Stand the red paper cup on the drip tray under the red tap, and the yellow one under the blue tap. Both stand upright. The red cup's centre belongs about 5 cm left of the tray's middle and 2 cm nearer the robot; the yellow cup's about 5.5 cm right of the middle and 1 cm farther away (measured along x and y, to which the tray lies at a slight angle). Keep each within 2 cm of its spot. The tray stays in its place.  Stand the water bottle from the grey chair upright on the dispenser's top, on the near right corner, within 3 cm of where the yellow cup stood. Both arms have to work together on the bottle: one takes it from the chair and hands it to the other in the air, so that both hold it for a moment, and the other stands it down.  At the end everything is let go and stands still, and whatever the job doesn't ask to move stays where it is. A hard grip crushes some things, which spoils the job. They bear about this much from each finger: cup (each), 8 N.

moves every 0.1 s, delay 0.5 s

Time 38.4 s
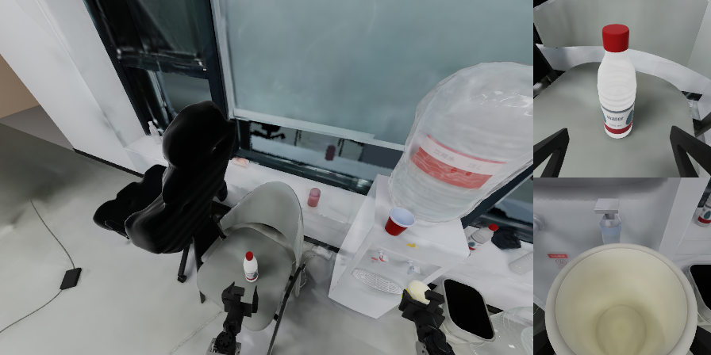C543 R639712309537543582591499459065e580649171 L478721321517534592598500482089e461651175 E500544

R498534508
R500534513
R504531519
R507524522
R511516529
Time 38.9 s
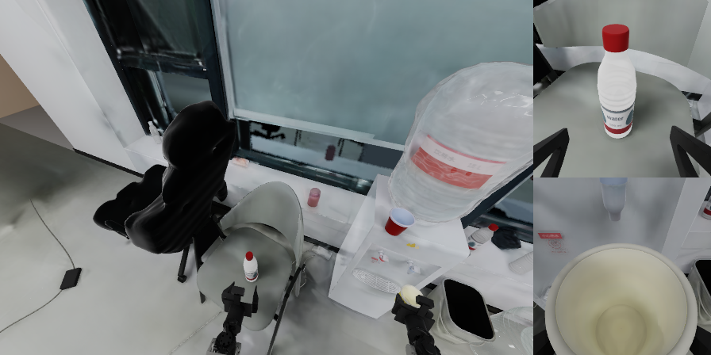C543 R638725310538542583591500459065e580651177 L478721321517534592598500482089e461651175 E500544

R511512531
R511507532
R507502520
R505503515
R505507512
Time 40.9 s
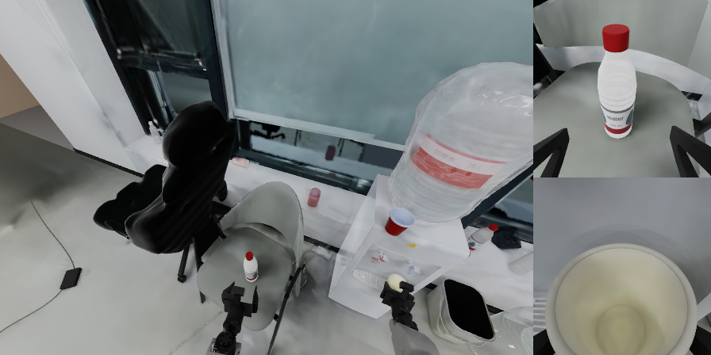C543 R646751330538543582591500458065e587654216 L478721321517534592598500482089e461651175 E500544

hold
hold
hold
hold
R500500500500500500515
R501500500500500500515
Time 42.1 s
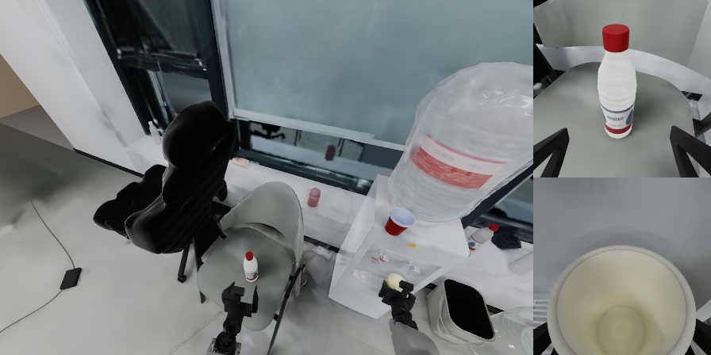C543 R646751331538542582591499459079e587654216 L478721321517534592598500482089e461651175 E500544

R485500465
R480504458
R480505457
R480484470498500501511
R480463484499501501511
R480448498501500500506
R481447504
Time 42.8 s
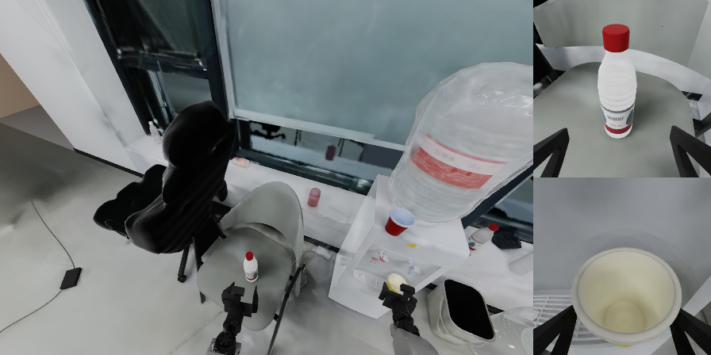C543 R642747325537540584592500460079e585655207 L478721321517534592598500482089e461651175 E500544

R482448504
R483448505
R481450504
R481450505
R481449505
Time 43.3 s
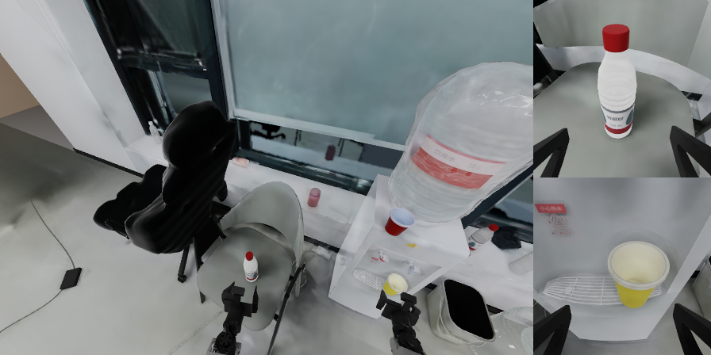C543 R633734316537542583592500460088e578654186 L478721321517534592598500482089e461651175 E500544

R482449506e499496487
R483448506e501497489
R483448506
R485447506
R484448506
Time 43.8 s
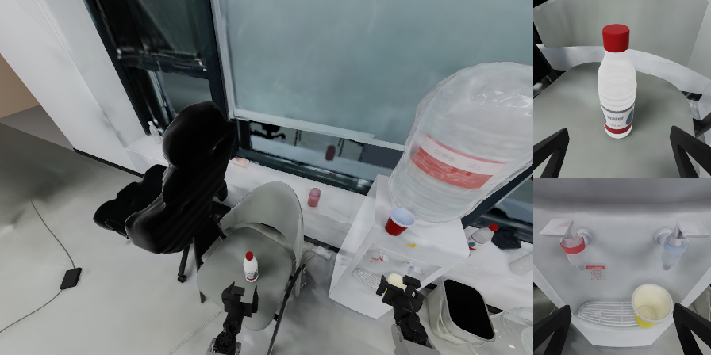C543 R624707321537542583592500460088e574652177 L478721321517534592598500482089e461651175 E500544

R482449507
R481448508e501502506
R483447508e504503509
R484445510
R488455508
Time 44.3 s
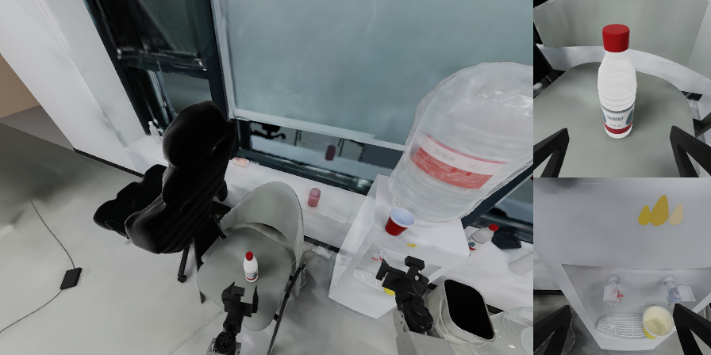C543 R616680324537542583592499460088e573651174 L478721321517534592598500482089e461651175 E500544

R490464507
R493483503
R497496501e505501502
R500502499e506500499
R500502499
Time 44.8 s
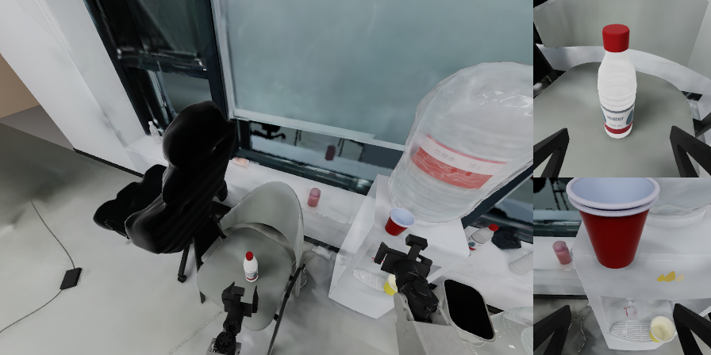C543 R607655328537542583592499460088e572652177 L478721321517534592598500482089e461651175 E500544

R500503498
R500503498
R500502498
hold
hold
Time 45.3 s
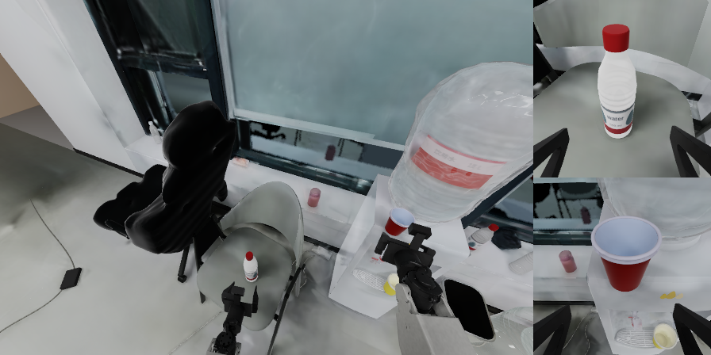C543 R605647330537541584592500460088e572653180 L478721321517534592598500482089e461651175 E500544

hold
hold
R504502507 L501507511
R507505515 L502515522
R510506522 L503518532
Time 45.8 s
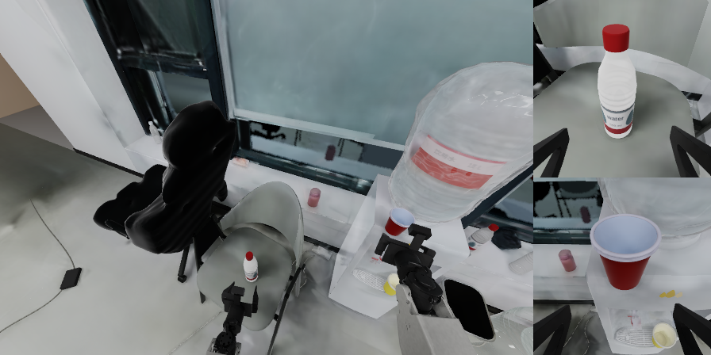C543 R605647329537542583592499460088e572653181 L478721321517534592598500482089e461652176 E500544

R512502526 L505513538
R511501524e515504523 L505512535
R509501522e515503521 L506508530
R510500519 L506505525
R508499517 L506503521e497502523
R505498514 L506503516e496501517
R504499511 L504501513
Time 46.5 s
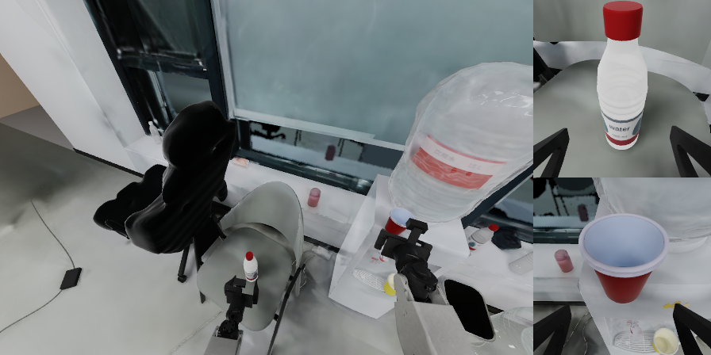C543 R609651336537543583591500460088e574654187 L478729332516535592598500482089e462654188 E500544

R504499509 L498501511
R504498508 L498500510
R503497507 L500500509
R503497507e510500506 L500500509
R503498507e511500506 L500500509
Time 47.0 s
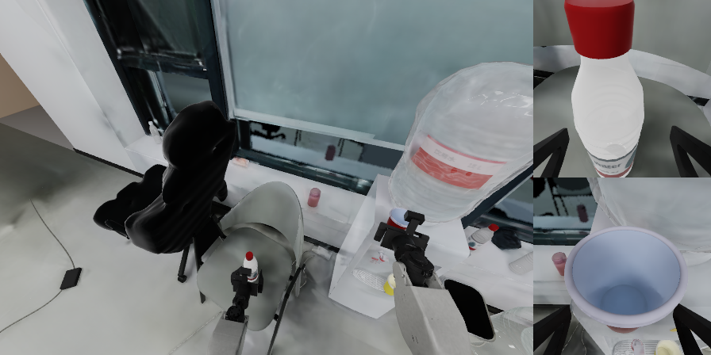C543 R612652344537543582592499460088e578655194 L483732342518535592598499481089e463656199 E500544

R505498507 L501500509
R502497505 L501499506
R500497503 L501499503e495500503
R500498502 Le495500501
R499498502
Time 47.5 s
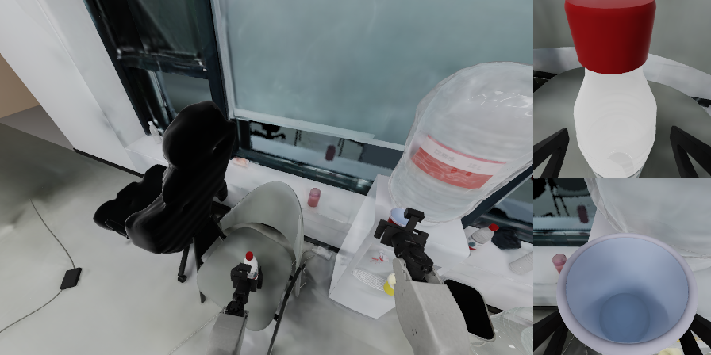C543 R613653346536543583592500460088e580655197 L482733346518535592598500481089e463656204 E500544

R500498502 L498500500
R500498502 L498500500
hold
hold
hold
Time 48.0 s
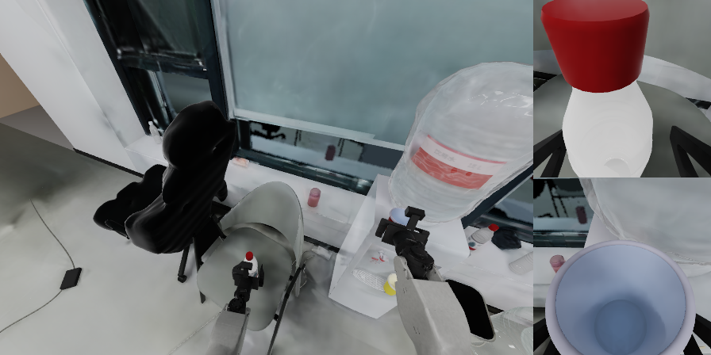C543 R614653347537543583592499460088e582655198 L484732348518534592598499481089e463656206 E500544

hold
R500500500500500500472 L500500500500500500460
R500500500500500500472 L500500500500500500460
R500500500500500500484 L500500500500500500472
L500500500500501500488
L500500500500500500489
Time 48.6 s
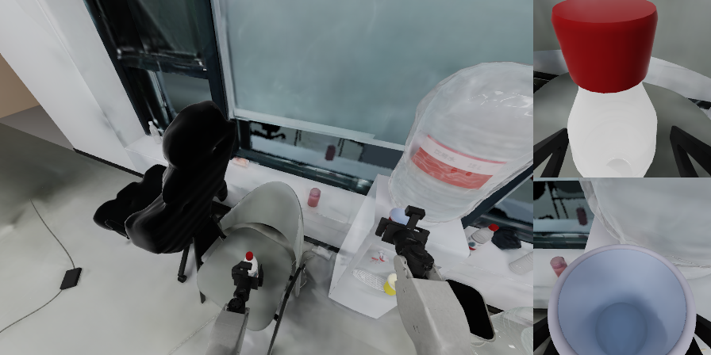C543 R614652348537542583592499460088e582655198 L483732348517534592598500482089e463656206 E500544

L500500500500500500489
hold
R495494491 L500488500
R491486482 L500476500
R487490471 L502464502
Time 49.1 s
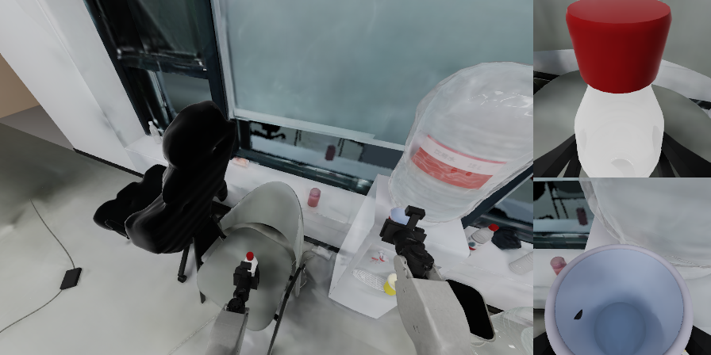C543 R614652348537542583592499460061e582655198 L483732348517534592598500482058e463656205 E500544

R484500465 L504460502
R484506462 L504457503
R486514465 L507455503
R490519467 L509456502
R491523469 L510458501
R495531478 L512459501
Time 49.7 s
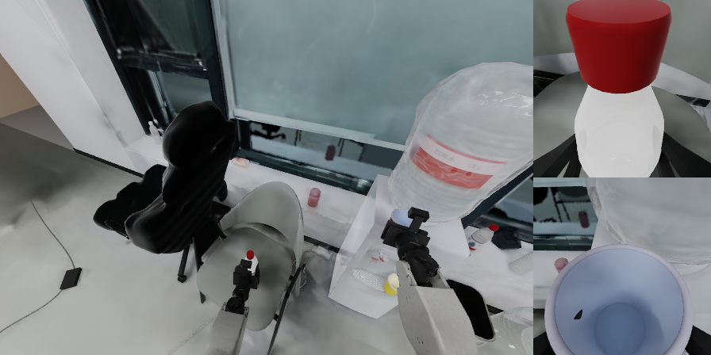C543 R611647341537541584592500460061e580654192 L483726346518537591598500481058e462656200 E500544

R499535488 L514459501
R503538493 L515459501
R502525495 L511471502
R502525496 L511471502
R503532497 L512467501
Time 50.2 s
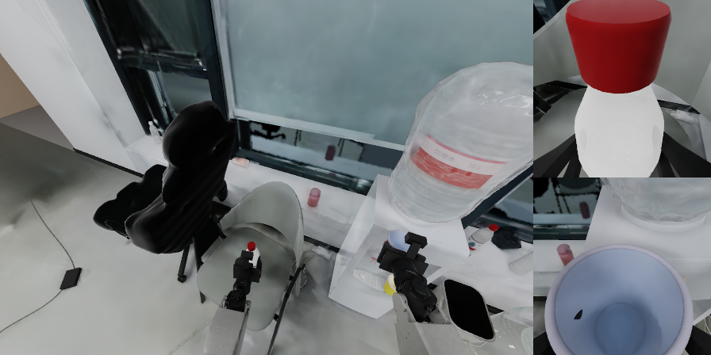C543 R604656326536542583592500460061e577651175 L486708346517537591598500482058e461655194 E500544

R503537497 L515458501e499500496
R502527497 L513467502503501499490e498500499
R502525498 L514470501503502499490
R504529499 L513469501502502500490
R504538498 L516461501502502500490
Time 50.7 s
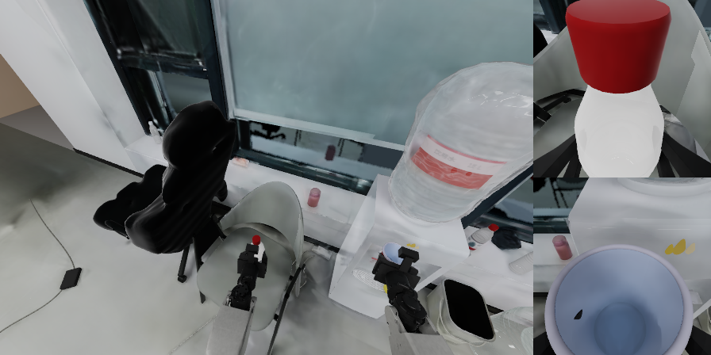C543 R605670324537542583591501459061e576649171 L491695345517537591598500481058e463655190 E500544

R503527497 L513469502503502499490
R502522499 L516471501503503499490
R503526501 L520470500502505499490
R503536500 L523463500503506499490e494501507
R502527498 L518470502504505499490e494501507
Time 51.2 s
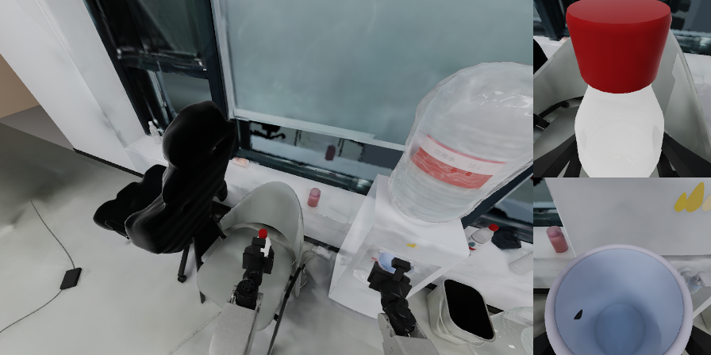C543 R606686323537542583591501459061e576650171 L497682344519538591598500479058e463655189 E500544

R502523499 L518473502503506499490
R503527501 L520474501502507500490
R504535501 L525469500503509500490
R503526499 L520473501503507499490
R503523500 L520476501503507498490
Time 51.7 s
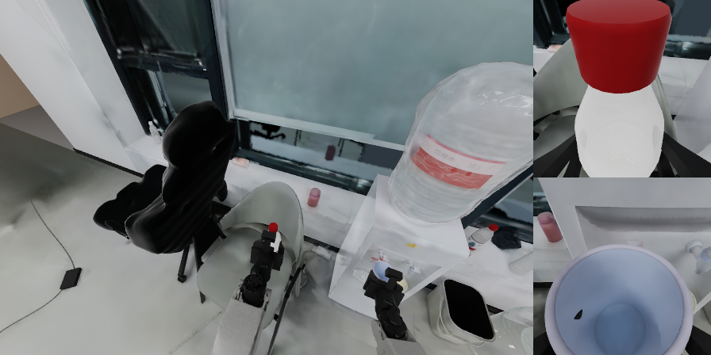C543 R607701322537543582591500459061e576650173 L508671343526537589596500472058e462655190 E500544

R503527501 L524478500502509499490
R503534501 L529475499502512499490
R502525499 L520478500503508499490
R503523502 L516480502503507499490
R504527505 L522482500502509499490
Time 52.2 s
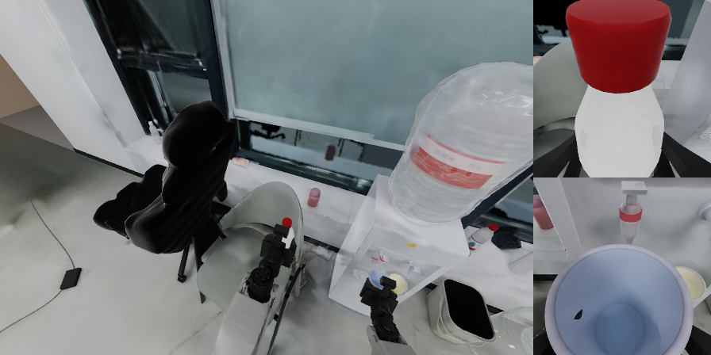C543 R609715321537543582591500459061e576651177 L517662342537537585592500460058e460655194 E500544

R505533507 L528480499502512499490
R508534511 L529479499502513499490
R510531517 L529479499503513499490
R511524520 L525481500503511499490
R513516527 L526482500502512499490
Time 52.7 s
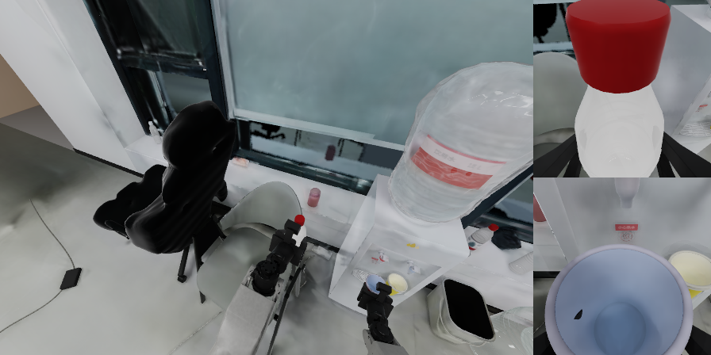C543 R610728321537543583591500459061e576653183 L528657340550537578584500446058e457656200 E500544

R515513531 L529481499502513499490
R514508530 L526481500502511498490
R512505526 L523481501502510498490
R509506520 L522484499502510498490
R508507516 L519485500502508499490
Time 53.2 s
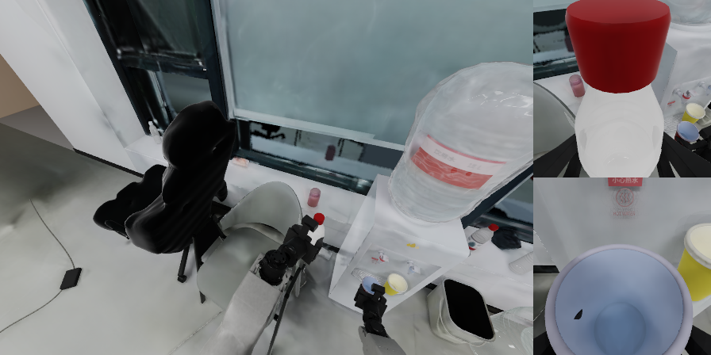C543 R613745327537543582591499459061e577655198 L542652338566537565570500429058e454655210 E500544

R507506513 L516485500502507499490
R506504509 L512487501502505498490
R504502506 L509488501502504498490
R503502503 L509489501501503498490
R502504501 L510489500501504498490
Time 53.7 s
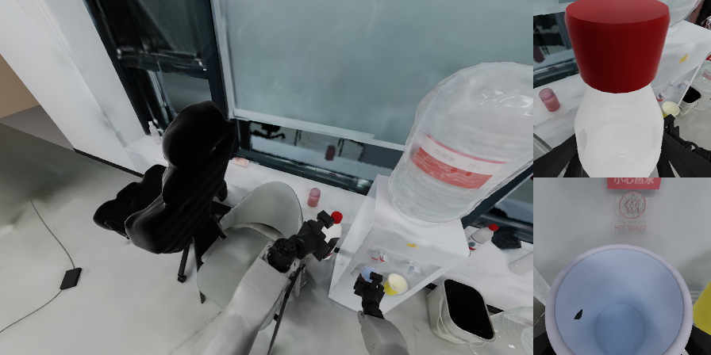C543 R618749339537542583591499460061e579655214 L554648336578537551555500417057e453654221 E500544

R502505500 L510488500501504498490
R501504501 L510488500502504498490
R502503502 L510488500502504498490
R501501502 L507489500502502498490
L504490501
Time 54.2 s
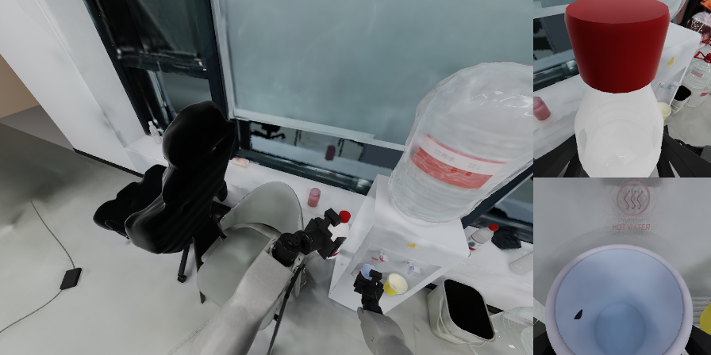C543 R620752342537542583591499460061e579655220 L559646335581537545549500413057e453654226 E500544

L503490500
L503490500
L503491500
L503491500
L503493500
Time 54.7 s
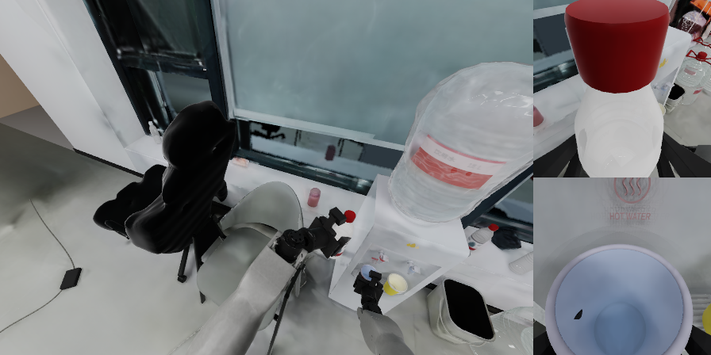C543 R620753342537542583591499459061e579654223 L562645335583537541544500410057e453653229 E500544

L501495500
L500497501
hold
hold
hold
R501501499500500500519
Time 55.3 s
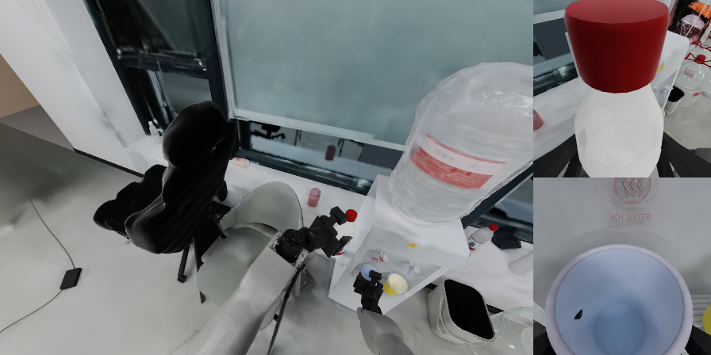C543 R620753342537542583591499459061e579654223 L563643335584535541544500410057e453653229 E500544

R500500500500500500519
R500500500500500500511
hold
hold
hold
hold
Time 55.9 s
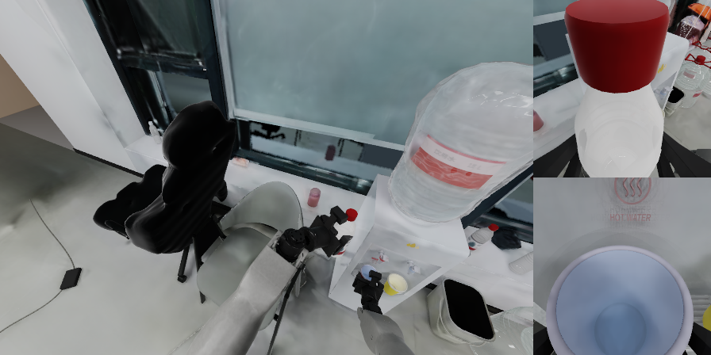C543 R620753342537542583591499460073e580654222 L563643335584535541544500410058e453653229 E500544

R495500488
R489499475
R484500464
R480503457
R478502458499498501500
R484502472
R483484482502495500511
R486480494503495499511
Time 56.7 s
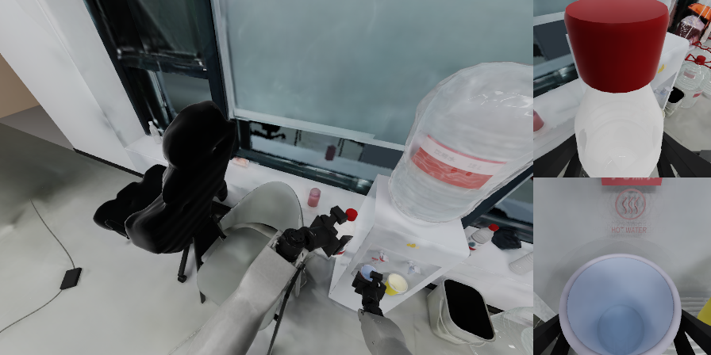C543 R619750340537540584591500460079e579655217 L562643335584534541544500410058e453653229 E500544

R480466492506491499506
R475462485506488499500
R471450483508485499500
R473451482508485499500
R475451485508486498500
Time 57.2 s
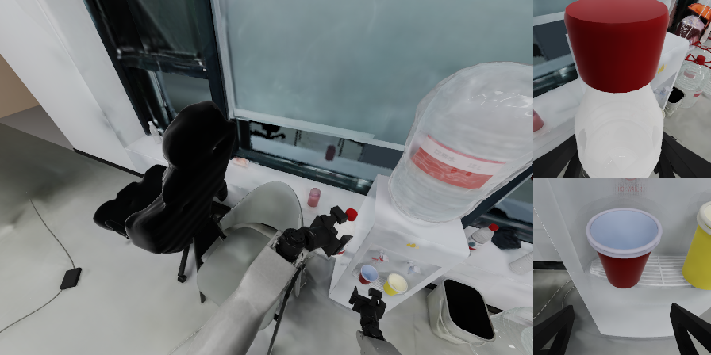C543 R610748325534541585593501463086e577655198 L562643335584534541544500410058e453653229 E500544

R474449487508486498500
R472448488509485499500
R472448488509485499500
R474449487508486499500
R473448488509486499500
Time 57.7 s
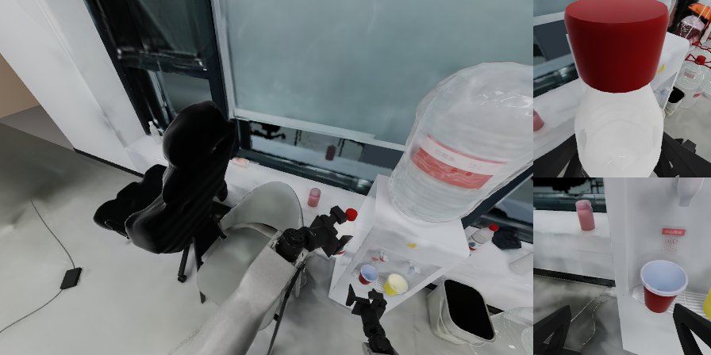C543 R597726320514528595599504484088e581651179 L562643335584534541544500410058e453653229 E500544

R472447489509485499500
R474447493509485499500
R476446497509486499500e517491492
R480446505508487500500e516495500
R482446511508487502500
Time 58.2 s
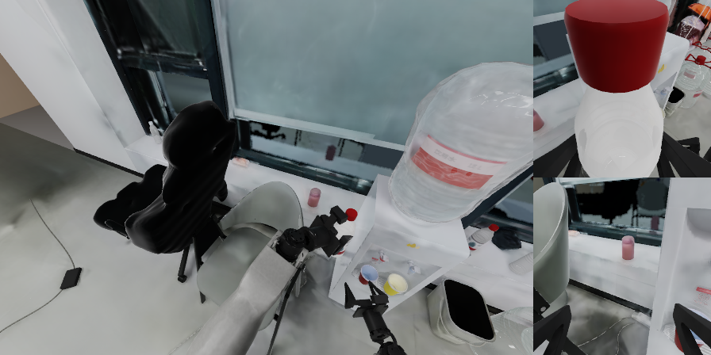C543 R583699316490513599599504510088e590645165 L562643335584534541544500410058e453653229 E500544

R488455514506490502500
R494463516505492500500
R497480510503496500500
R498494503
hold
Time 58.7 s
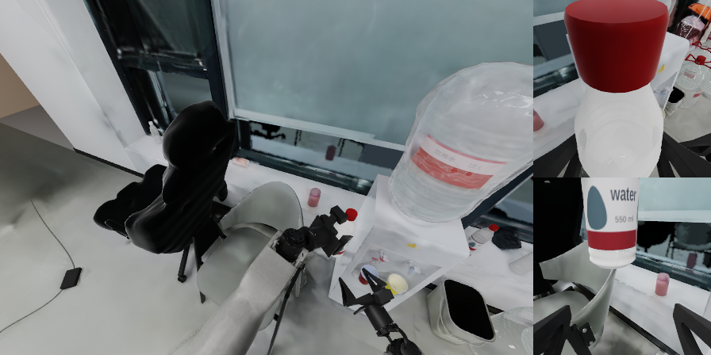C543 R570673314465498593593501536088e599641161 L562643335584534541544500410058e453653229 E500544

R499502499
R499502499
hold
hold
hold
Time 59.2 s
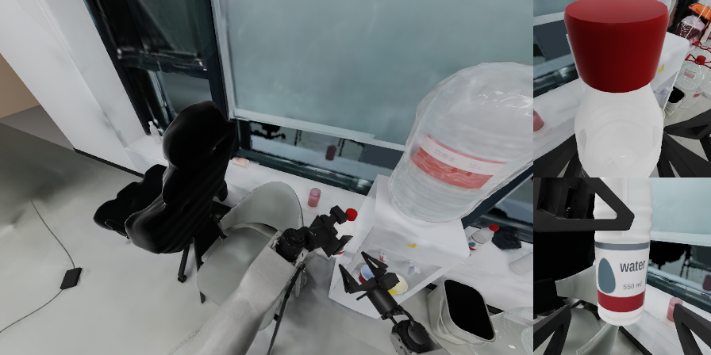C543 R568659320456491589590498544088e605642166 L562643335584534541544500410058e453653229 E500544

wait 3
R495499510
R490498521
R488497526
R492493526
R494495521
R497498513
R496499511
R496499510
R497500510
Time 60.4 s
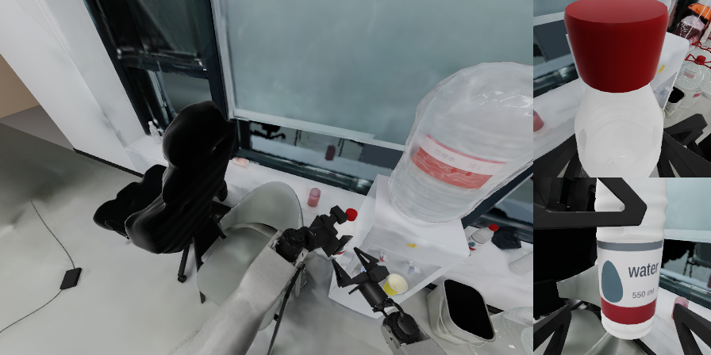C543 R563660325456492589589500545088e603644171 L562643335584534541544500410058e453653229 E500544

R498497510
R498498509
R497499509
R497499508
R499498506500500500460
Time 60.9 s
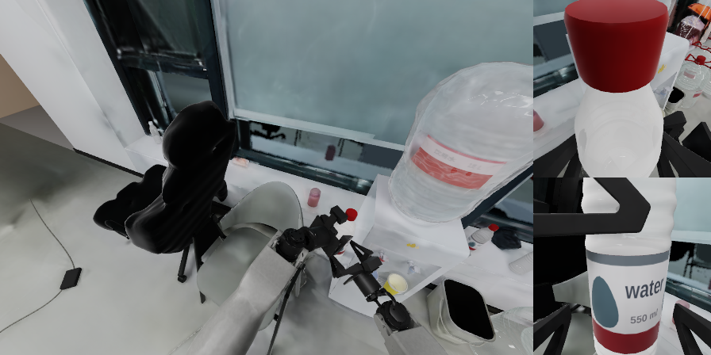C543 R561660331456492589590500544088e601647176 L562643335584534541544500410058e453653229 E500544

R501498504500500500460
R501499502500500500472
R497499500501499499488
R498499500501499499489
R498499500500499500489
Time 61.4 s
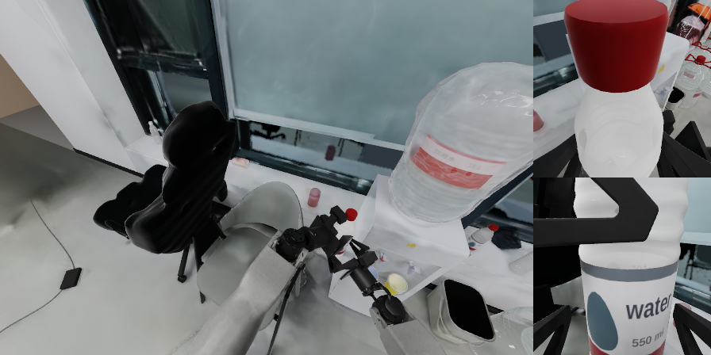C543 R560659334456492589590500544082e600648179 L562643335584534541544500410058e453653229 E500544

R498499500
R498499500
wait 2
L500501500500500500532
L501500500500500500532
L500502499499500501523
R505492502503502500490 L499506498498500501505
R506491503503502500490 L499506498
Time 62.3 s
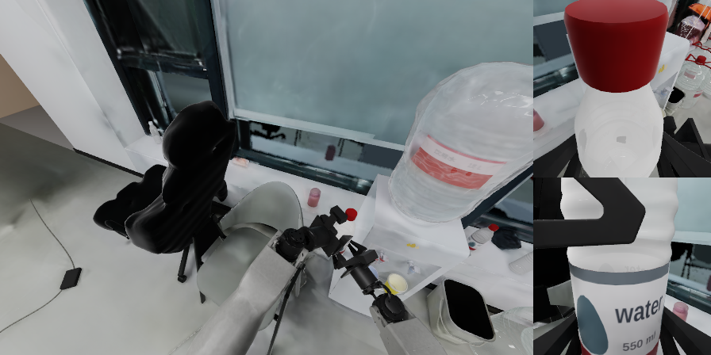C543 R561659335457492590590500543059e600648180 L562643335584534542544500410058e453653229 E500544

R503494502 L499505499
R500498500 L500503500
R511495505 L492501495
R522492510 L483499491
R534488509500503500490 L475498488
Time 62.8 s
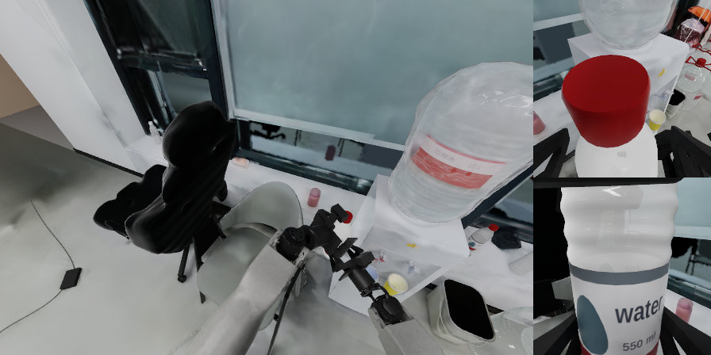C543 R559662334455494589589500545059e600648180 L563641335585533542544501410088e454653229 E500544

R540488505500506500490 L471500488
R537490500499506500490 L473499487
R532492494499506500490 L474499487
R532494490499507500490 L475498487
R534493488499508501490 L474499487
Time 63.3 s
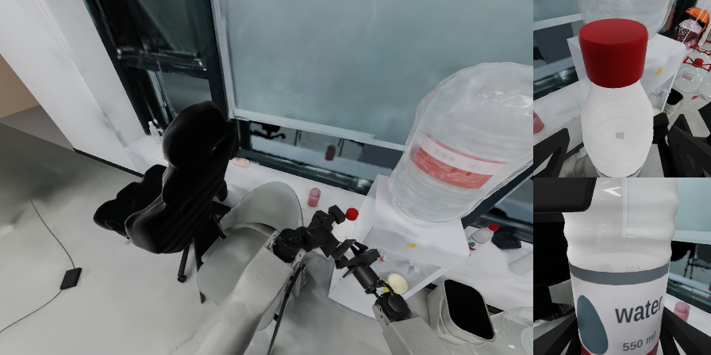C543 R564659336456493589590500544059e601648180 L559640333585533542544500410088e451653227 E500544

R522497491499505501490 L483500491
R522496492499506500490 L488501493
R528493492499507500490 L488499494
R534491489499509500490 L487497492
R525496492499506501490 L490500495
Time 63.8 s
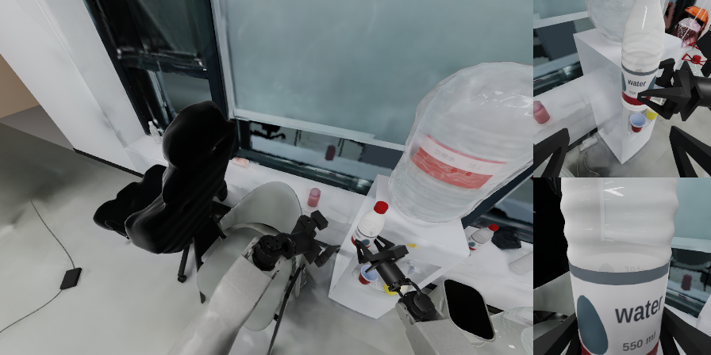C543 R583652336467492594594499533059e605645177 L546638328585533542544500410088e441653220 E500544

R521497492499505501490 L495502498
R526495491499506500490
R534492490499508500490
R526496493499506500490e495499493
R522497494499505500490e495499494
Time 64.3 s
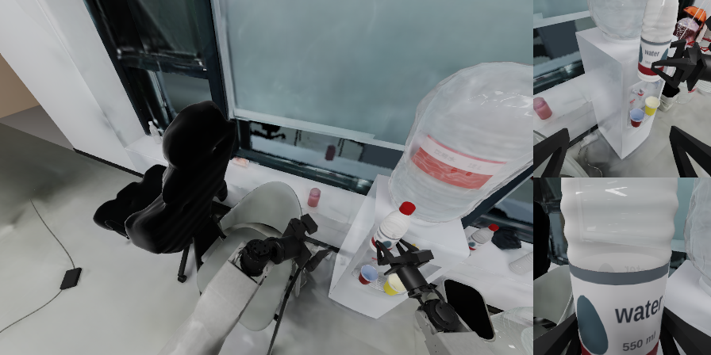C543 R597648332479492598598499521059e606643171 L540637324585533542544500410088e435652216 E500544

R526496492500506501490
R534495490500508501490
R527497493499506500490
R525498495499505500490
R528497495500505500490
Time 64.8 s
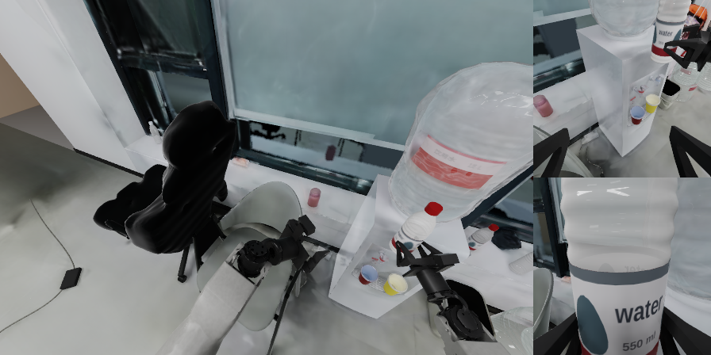C543 R610645329490493599599499510059e606641167 L539638324584534542544500410088e434652216 E500544

R536497493499507500490 Le495499503
R528499495499506500490 Le495498503
R525503497499504501490
R529505498499503501490
R539504497499505500490
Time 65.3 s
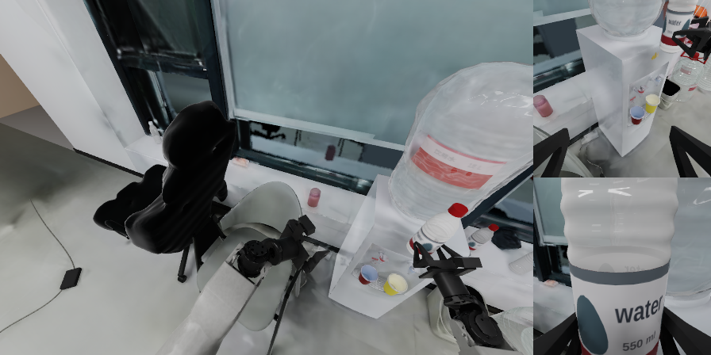C543 R623642326499492600600499501059e605641165 L539638324584534542544500410088e434652216 E500544

R530499498500505499490
R526500504500504500490
R528502509500503500490
R529504509500503500490
R524501515500503499490e505506520
